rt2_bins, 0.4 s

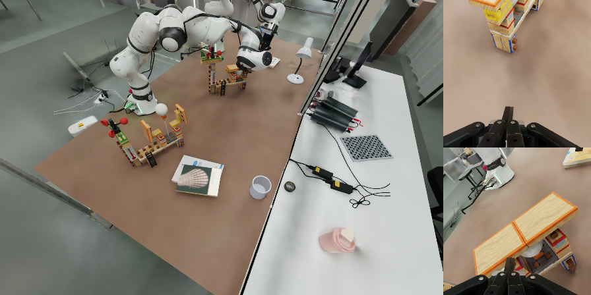R 473 -45 209, -58 56 -59, 81 39 -43, 0. L 503 302 172, -11 -55 -83, -96 26 -4, 0. Camera 865 -1173 860, -23 55 -80, 89 46 6

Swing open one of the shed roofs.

0 132 125 106 202 118 140 255 128 128 128 128 128 128 254
